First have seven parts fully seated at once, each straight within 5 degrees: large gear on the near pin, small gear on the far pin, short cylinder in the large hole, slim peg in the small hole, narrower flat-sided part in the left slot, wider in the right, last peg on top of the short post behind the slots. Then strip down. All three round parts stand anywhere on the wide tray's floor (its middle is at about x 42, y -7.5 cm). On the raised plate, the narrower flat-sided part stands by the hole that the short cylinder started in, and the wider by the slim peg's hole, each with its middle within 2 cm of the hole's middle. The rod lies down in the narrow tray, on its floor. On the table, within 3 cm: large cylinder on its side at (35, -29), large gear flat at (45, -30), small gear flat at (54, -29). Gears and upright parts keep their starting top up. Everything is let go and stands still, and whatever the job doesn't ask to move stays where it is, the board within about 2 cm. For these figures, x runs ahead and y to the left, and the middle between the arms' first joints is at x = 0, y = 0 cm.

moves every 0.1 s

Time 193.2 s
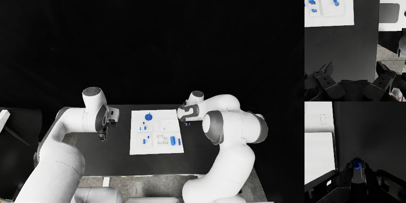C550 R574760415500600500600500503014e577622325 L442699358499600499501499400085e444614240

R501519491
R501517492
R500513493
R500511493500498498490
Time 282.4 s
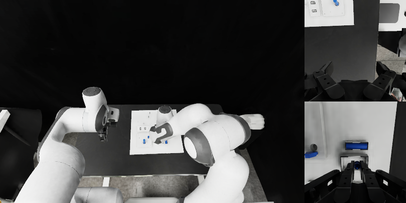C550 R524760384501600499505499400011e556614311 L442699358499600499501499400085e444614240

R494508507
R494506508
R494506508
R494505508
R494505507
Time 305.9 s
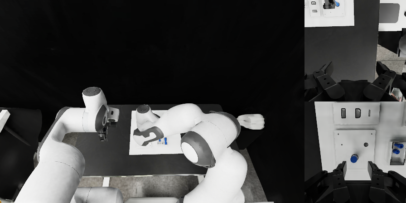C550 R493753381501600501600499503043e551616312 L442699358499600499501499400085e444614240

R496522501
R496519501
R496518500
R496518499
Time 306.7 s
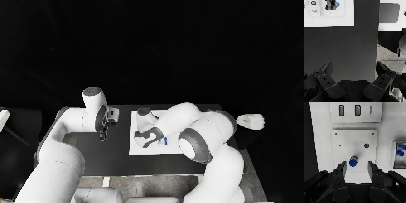C550 R493758381500600501600500503043e550618315 L442699358499600499501499400085e444614240

R497514499
R496511499
R496510499
R496509499
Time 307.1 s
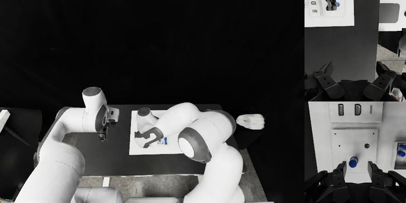C550 R493760380500600501600500504043e550618316 L442699358499600499501499400085e444614240

R497509499
R498507499
R499504501
hold
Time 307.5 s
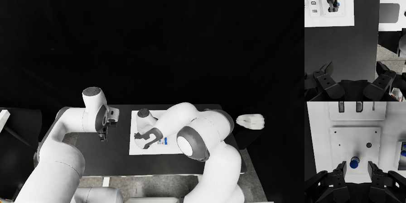C550 R493762380500600500600500504043e549619318 L442699358499600499501499400085e444614240

R499498502
R499497502
R500498500
hold
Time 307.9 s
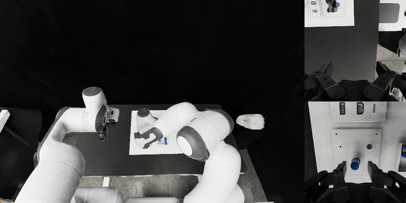C550 R492762380500600501600500504043e549619318 L442699358499600499501499400085e444614240

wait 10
R501495499
R500491499
R500482499
R500473500
R500474500
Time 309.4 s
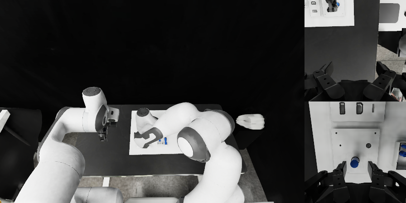C550 R492759380501600501600499504043e550619316 L442699358499600499501499400085e444614240

R500479500
R500487499
R500493498
R500496498
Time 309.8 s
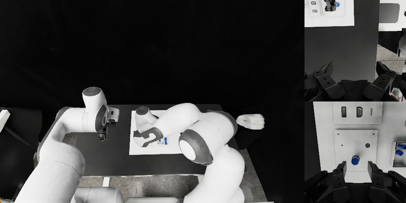C550 R492756380501600501600499504043e550617314 L442699358499600499501499400085e444614240

R501497498
R502497499
R502497499
R501498499
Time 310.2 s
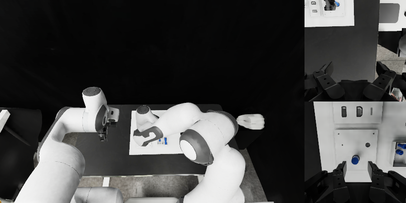C550 R492755380500600500600500503043e551617314 L442699358499600499501499400085e444614240

R501499499
R500500498
hold
hold
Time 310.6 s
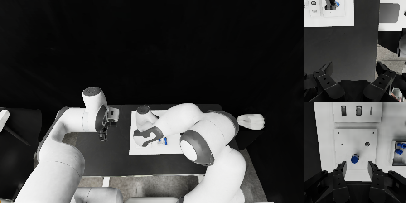C550 R492755380500600500600500504043e551616313 L442699358499600499501499400085e444614240

hold
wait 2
R499497502497500499490
R498493504494500498490
R497493507489500497490
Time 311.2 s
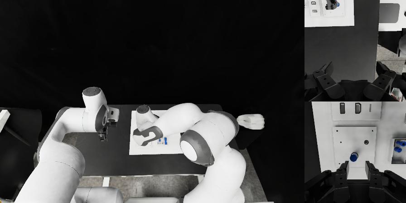C550 R493754379502600497600498504033e551617313 L442699358499600499501499400085e444614240

R494493511485500497500
R492498514484501497500
R490506516485501497500
R490516515488501499500
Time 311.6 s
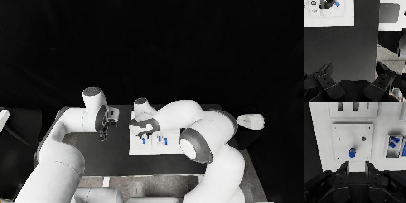C550 R493750380506599484600494504033e551618315 L442699358499600499501499400085e444614240

R490522513491501500500
R492525510494501500500
R494524508496501500500
R495520506497500500500
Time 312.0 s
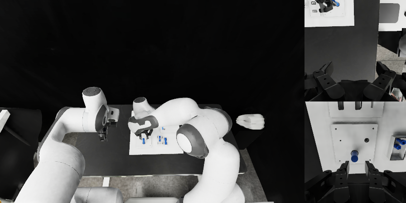C550 R492754381507598479600494504033e550621321 L442699358499600499501499400085e444614240

R496518507
R496517507
R496516508
R496517508
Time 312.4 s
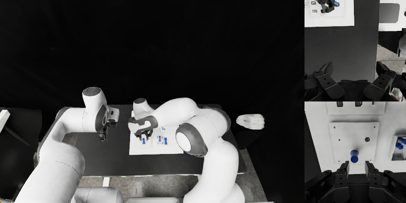C550 R492756379507597477600494504033e549622322 L442699358499600499501499400085e444614240

R496518508
R496516509
R496515510
R496513511
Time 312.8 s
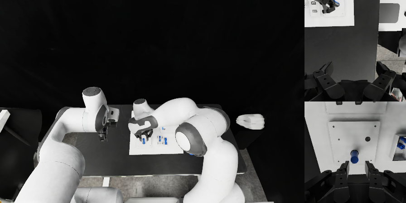C550 R492758379507597476600494504033e549623323 L442699358499600499501499400085e444614240

R496512511
R496512511
R496512511
R497511510
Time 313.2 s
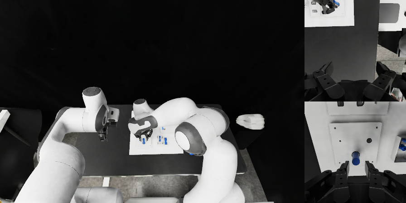C550 R491759380506597477600495504033e549623324 L442699358499600499501499400085e444614240

R499509508
R500506506
R501502504
R501498501
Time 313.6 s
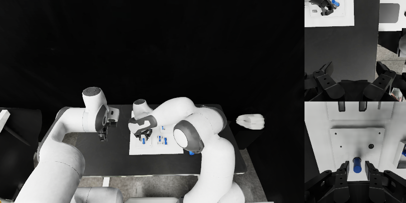C550 R491761382506597477600495504033e548625326 L442699358499600499501499400085e444614240

R501497499
R501496498
R501497498
R501497497
R501497497
R501497497
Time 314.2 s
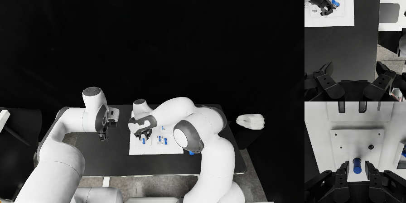C550 R491761382506597477600494504033e548626326 L442699358499600499501499400085e444614240

R501497497
R501497497
R501497497
R502498497
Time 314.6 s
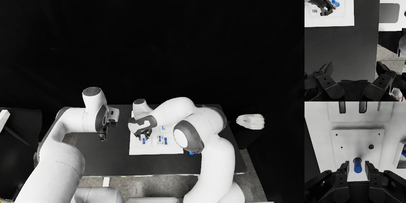C550 R491761382506597477600494504033e548625326 L442699358499600499501499400085e444614240

R502499497
R502500497
R502500498
hold
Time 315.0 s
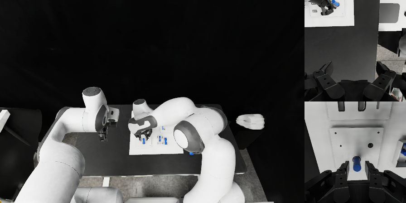C550 R491761382507597477600494504033e548625326 L442699358499600499501499400085e444614240

hold
hold
hold
R500500501500500500467
R500500501500500500467
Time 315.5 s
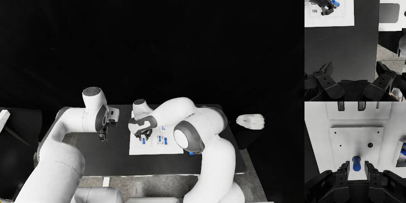C550 R491761381507597477600494504023e548625325 L442699358499600499501499400085e444614240

R500500501500500500469
R500500501500500500484
R500500501500500500485
R500500501500500500485
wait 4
R500497501
R500495502
R500491503
R500487504
R499482505
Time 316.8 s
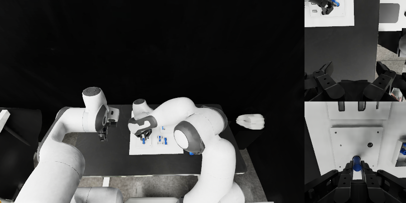C550 R491759382507597478600494504015e548624325 L442699358499600499501499400085e444614240

R499479506
R498476507
R497474507
R510478502501501502490
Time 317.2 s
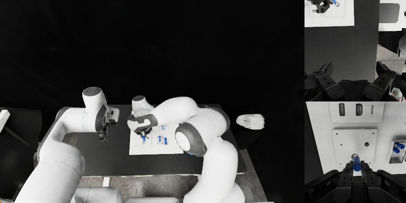C550 R492753384508597479600492504015e549622322 L442699358499600499501499400085e444614240

R522482497504500503490
R536489491506500504490
R545494487508499504490
R544498485509499505490
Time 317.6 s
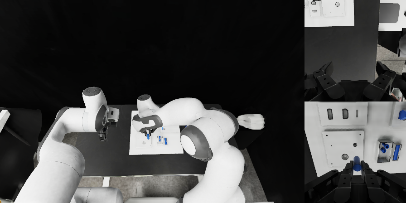C550 R501750384507599485600493503015e553618316 L442699358499600499501499400085e444614240

R544499484510499505490
R540499485509498505490
R536498486509498504490
R528498488507498504490
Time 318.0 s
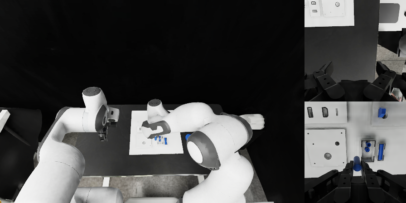C550 R513750382505600493600495503015e557613308 L442699358499600499501499400085e444614240

R521502491506499504490
R515505493505499504490
R511508495504499504490
R509508496503498503490
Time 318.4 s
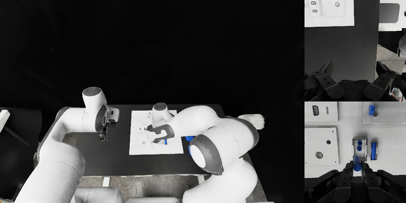C550 R519751380504600497600496502015e558611304 L442699358499600499501499400085e444614240

R508507497503498503490
R507505499502498503490
R505506500502498503490
R503507500502498502490
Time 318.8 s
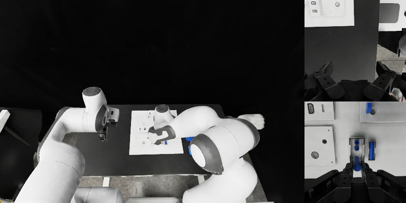C550 R521753379503600498600497502015e559611304 L442699358499600499501499400085e444614240

R502508501502498502490
R500507501502498502490
R500506502501498502490
R500505502
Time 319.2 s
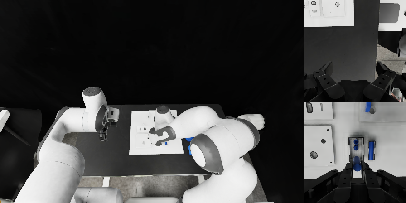C550 R521754379503600499600497502015e559611304 L442699358499600499501499400085e444614240

R500504503
R499504503
R499504503
R499504502
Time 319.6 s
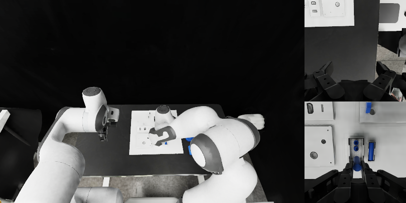C550 R521754379502600500600498503015e559611304 L442699358499600499501499400085e444614240

R499504501
R498504500
R498504500
R497503500
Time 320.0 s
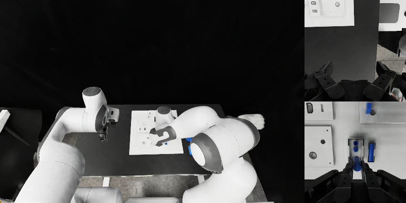C550 R522755380502600500600498504015e559612305 L442699358499600499501499400085e444614240

R497501500
R498500501
R498499501
R498498501
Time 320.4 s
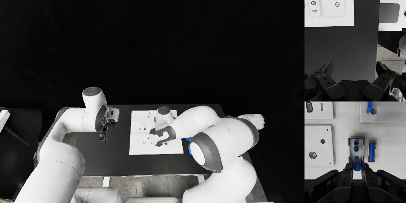C550 R521755379501600500600499504015e559612305 L442699358499600499501499400085e444614240

R498498501
R499498501
R499499502
R500499501
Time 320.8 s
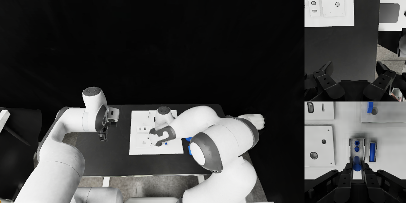C550 R521755380501600500600499504015e559612305 L442699358499600499501499400085e444614240

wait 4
R500504501
R500508502498500499490
R500511502
R500513502
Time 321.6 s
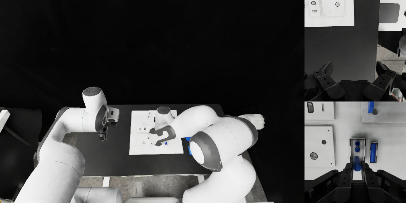C550 R521756380501600499600499504015e559612307 L442699358499600499501499400085e444614240

R501513502
R502513502
R503511502
R504510503
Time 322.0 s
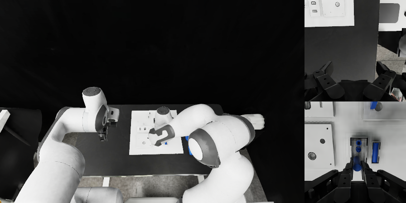C550 R520759379501600497600500504015e558613309 L442699358499600499501499400085e444614240

R504509503
R504508503
R504507503
R504506504
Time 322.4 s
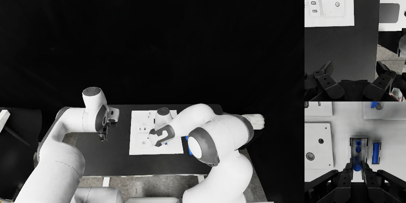C550 R520760379500600496600500504015e558614311 L442699358499600499501499400085e444614240

R503505504
R503504504
R503503504
R503503504
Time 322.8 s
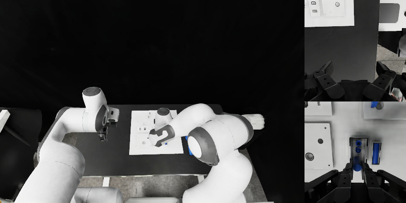C550 R521761379501600497600500504015e558614311 L442699358499600499501499400085e444614240

R503503504
R502503503
R501502501
hold
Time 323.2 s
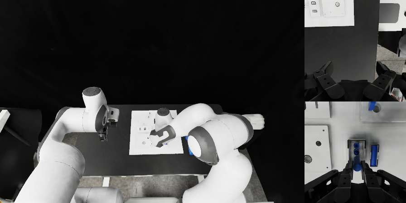C550 R522761380502600498600498504015e558614312 L442699358499600499501499400085e444614240

R499502499
R499502499
R499502499500500500514
R499502499500500500513
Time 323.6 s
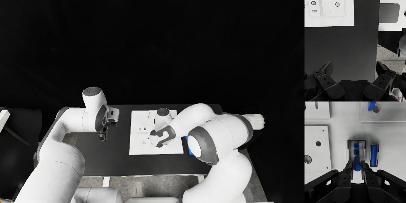C550 R521761380502600498600498504015e558614312 L442699358499600499501499400085e444614240

R499502499500500500513
R499501499500500500506
hold
R500497500
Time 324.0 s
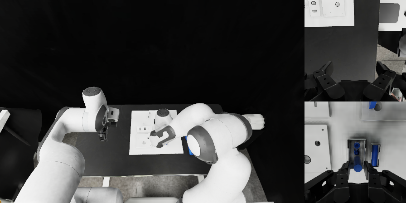C550 R521763380502600498600498504028e558615313 L442699358499600499501499400085e444614240

R500496501
R500497501
R500497500
R501497499
R501498499
R501493498
R501489498
R502482497
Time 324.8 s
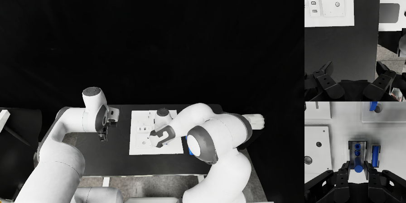C550 R521762380502600499600498504028e558615312 L442699358499600499501499400085e444614240

R502477496
R502471495
R501467493
R500460492
